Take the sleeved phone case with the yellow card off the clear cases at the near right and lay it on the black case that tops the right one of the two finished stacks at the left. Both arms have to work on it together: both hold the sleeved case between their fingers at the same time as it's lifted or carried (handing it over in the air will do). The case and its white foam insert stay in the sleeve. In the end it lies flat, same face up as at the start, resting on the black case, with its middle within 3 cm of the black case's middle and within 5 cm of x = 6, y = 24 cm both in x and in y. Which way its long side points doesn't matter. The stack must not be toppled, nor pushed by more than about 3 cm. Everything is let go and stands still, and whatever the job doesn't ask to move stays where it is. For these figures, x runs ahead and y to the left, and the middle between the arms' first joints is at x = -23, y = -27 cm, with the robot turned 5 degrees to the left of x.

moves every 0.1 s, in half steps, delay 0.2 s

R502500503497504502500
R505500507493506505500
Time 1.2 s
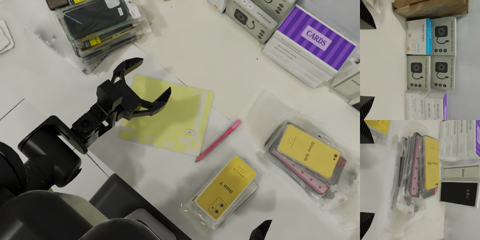C581 R566730220543558569584502446094e490663114 L492733314570529566569499427095e398680215

R510498518485512510500e534538518
R512500524477518516500e545564539
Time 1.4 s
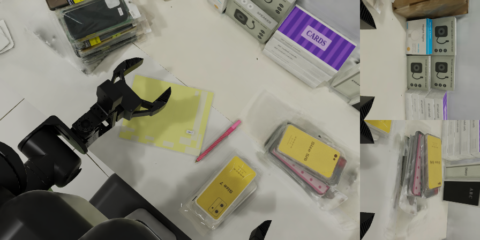C581 R566731220543561567583502445094e491665115 L492733314570529566569499427095e398680215

R506492537475516517500
R501494540475520520500
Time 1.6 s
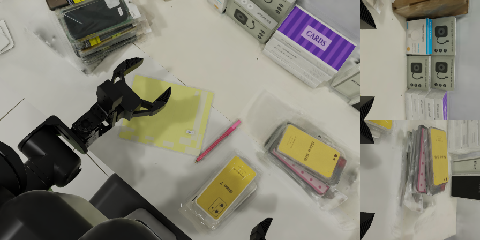C581 R566733220543570557579501439094e494670120 L492733314570529566569499427095e398680215

R496494539479516519500
R491494540485512518500e561560587
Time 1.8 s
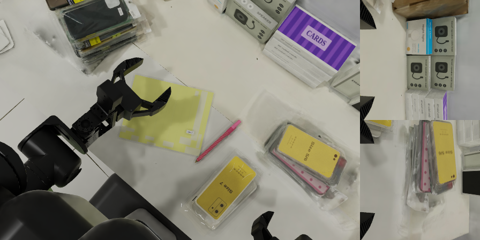C581 R565734224539581544574501432094e498681134 L492733314570529566569499427095e398680215

R496504522483510514500
R487514516481508515500e565532555
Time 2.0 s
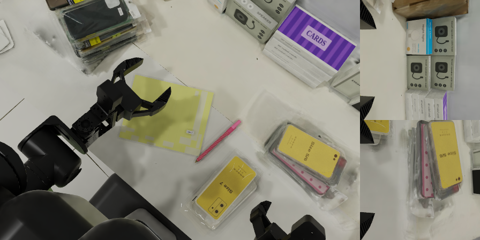C581 R563733227537584540572502430094e501685140 L492733314570529566569499427095e398680215

R473518521478506518500e562528554
R460524523476506522500e555522554
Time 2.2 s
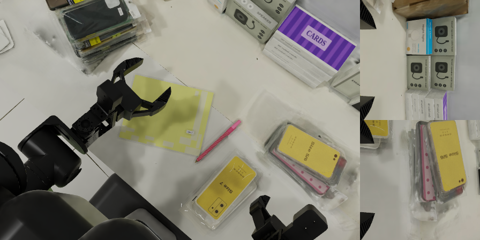C581 R561734229533589533569501428094e508689146 L492733314570529566569499427095e398680215

R454524522481502521500e549514532
R457524518484498516500
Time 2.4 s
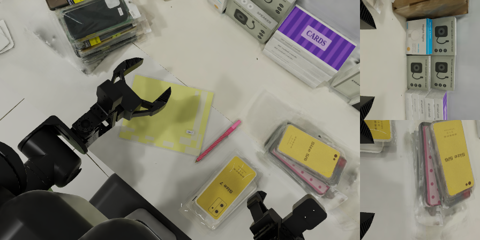C581 R558736230529592527568501427094e512691149 L492733314570529566569499427095e398680215

R443528516483496514500
R422530518480492517500e802420474
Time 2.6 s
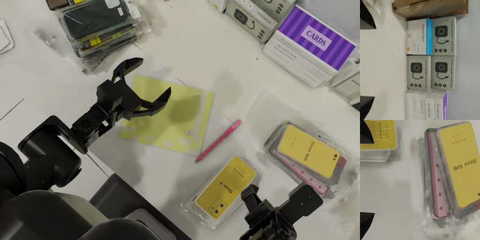C581 R554738232523595523567502426094e521691148 L492733314570529566569499427095e398680215

R402544503473488517500e754424528
R393564482465486517500e672440565
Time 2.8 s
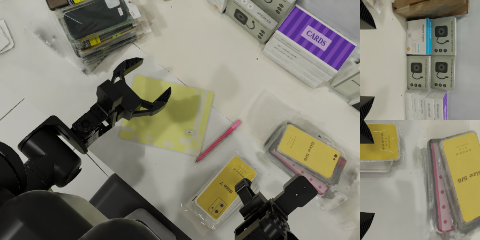C581 R548737238518595524569506428094e539687146 L492733314570529566569499427095e398680215

R422556479472488510500e592466562
R455532492487490502500
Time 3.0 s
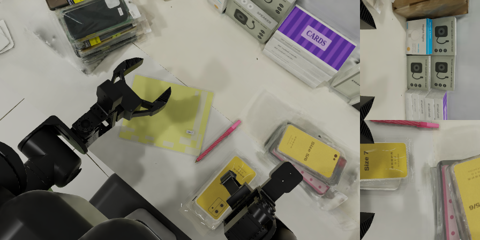C581 R537742238509598515571504430094e555683150 L492733314570529566569499427095e398680215

R481510501
R492502503
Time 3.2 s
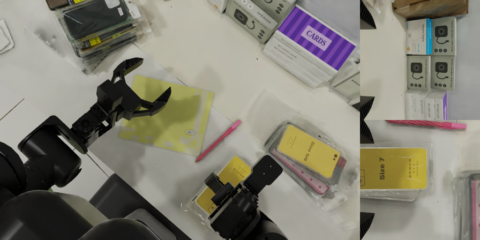C581 R532746236508599509574500433094e561681154 L492733314570529566569499427095e398680215

R501498502
hold
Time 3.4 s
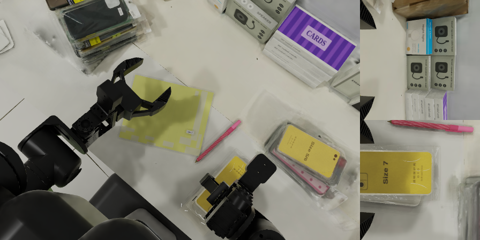C581 R531746236508599509574500433094e561681155 L492733314570529566569499427095e398680215

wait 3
R492510503
R483522504500502500500
R482534503
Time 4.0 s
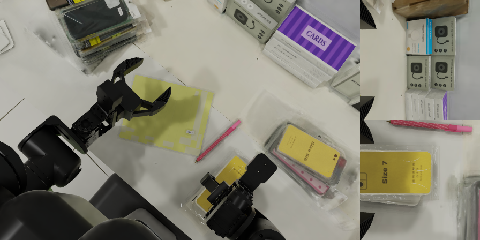C581 R531747237508599509574500433094e560682155 L492733314570529566569499427095e398680215

R486538500e502500510
R493530497e512494511
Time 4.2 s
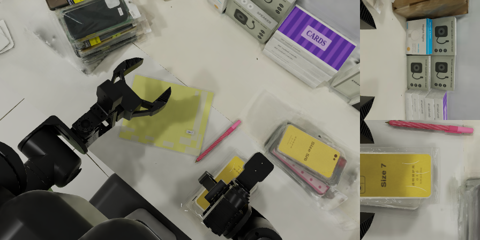C581 R529751238508599510573501432094e559682156 L492733314570529566569499427095e398680215

R502520499
R504512499499500498472
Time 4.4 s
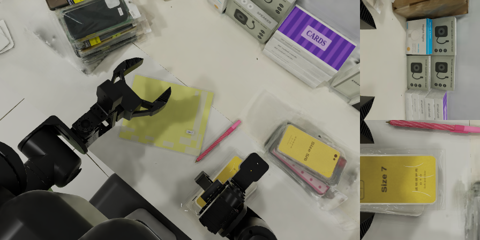C581 R528753238508599509573501432094e560682157 L492733314570529566569499427095e398680215

R503508498500502500471
R500504500500500500475
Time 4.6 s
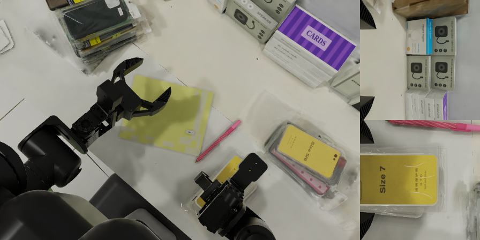C581 R528754237508599509574500432091e560682157 L492733314570529566569499427095e398680215

R500498497500500500485e508496504
R500498497500500500485e508496504
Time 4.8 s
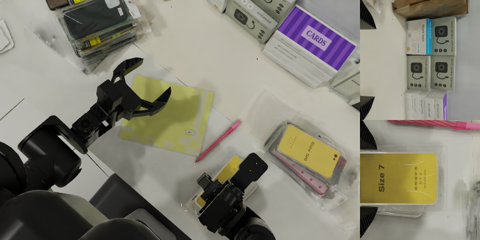C581 R528754237508599509573500432082e561682157 L492733314570529566569499427095e398680215

R502498499500500500485
hold
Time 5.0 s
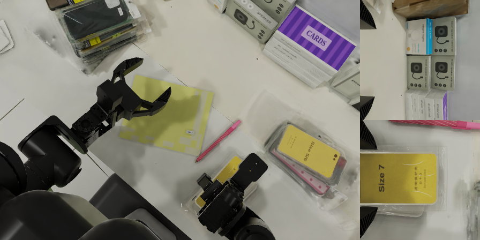C581 R528754237508599509573500432082e561681157 L492733314570529566569499427095e398680215

hold
R500492500 L504498495500506500500
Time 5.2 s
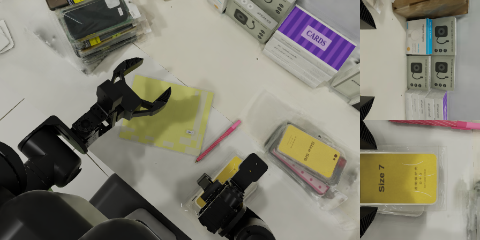C581 R528754237508599509573500432082e561681157 L492733314570529566569499427095e397680215

R500484500 L505496489500512500500
R501462504500496500490 L510490476500528503500e441480556
R502444506500492500490 L513486466498540504500e430474574
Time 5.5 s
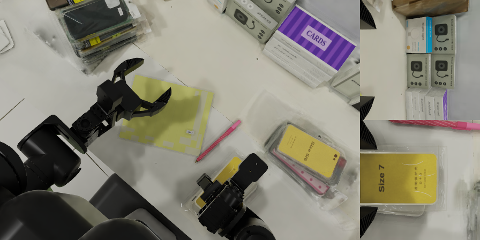C581 R528752237508599509573500432082e562681158 L493733313572529563566499425095e395679217

R498438518503476500490e547470536 L518482456499548506500
R494444526502462499490e561458555 L520484452498550504500
